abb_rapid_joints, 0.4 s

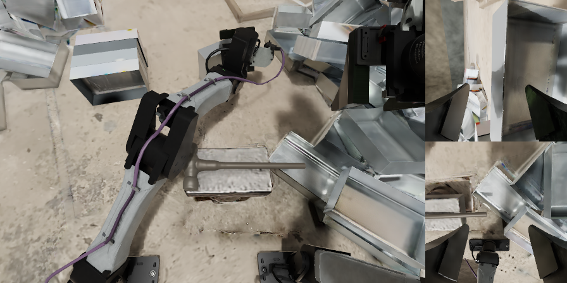R joints -11 85 109 -87 -4 -9, 273 -266 302, 45 -1 -89, -2 -100 0, 87. L joints -32 152 126 10 -23 73, 649 -74 127, 96 -15 -24, -26 -16 -95, 81. Camera 78 1 559, 44 -3 -90, -2 -100 2
T_ROB_R: MoveAbsJ [-11.0,85.4,109.3,-87.2,-4.5,-8.9], vmax, fine, tool0;
T_ROB_R: g_MoveTo 87.0;
T_ROB_L: MoveAbsJ [-31.7,151.6,126.2,10.2,-22.7,72.6], vmax, fine, tool0;
T_ROB_L: g_MoveTo 80.6;

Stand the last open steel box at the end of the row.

T_ROB_L: g_MoveTo 0.0;
